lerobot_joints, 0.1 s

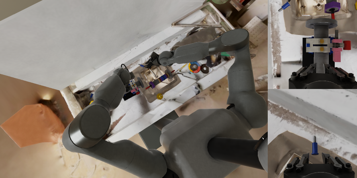R joints 27 52 -96 89 111 -24 20, 564 -121 59, 37 22 -90, 52 -85 0, 35. L joints 120 70 -59 -98 -69 26 33, 446 131 181, 0 -9 -100, -100 5 0, 20. Camera 264 182 1069, 16 -9 -98, -52 -85 0
{"right_j1.pos": 26.7, "right_j2.pos": 51.7, "right_j3.pos": -96.0, "right_j4.pos": 89.4, "right_j5.pos": 111.1, "right_j6.pos": -23.6, "right_j7.pos": 19.7, "right_grip.pos": 39, "left_j1.pos": 120.1, "left_j2.pos": 70.1, "left_j3.pos": -59.5, "left_j4.pos": -98.1, "left_j5.pos": -69.1, "left_j6.pos": 26.1, "left_j7.pos": 32.6, "left_grip.pos": 22}

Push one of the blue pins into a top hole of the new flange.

{"right_j1.pos": 25.7, "right_j2.pos": 52.9, "right_j3.pos": -96.1, "right_j4.pos": 87.4, "right_j5.pos": 111.0, "right_j6.pos": -22.9, "right_j7.pos": 19.0, "right_grip.pos": 38, "left_j1.pos": 120.2, "left_j2.pos": 70.1, "left_j3.pos": -59.5, "left_j4.pos": -98.0, "left_j5.pos": -69.1, "left_j6.pos": 26.2, "left_j7.pos": 32.7, "left_grip.pos": 23}
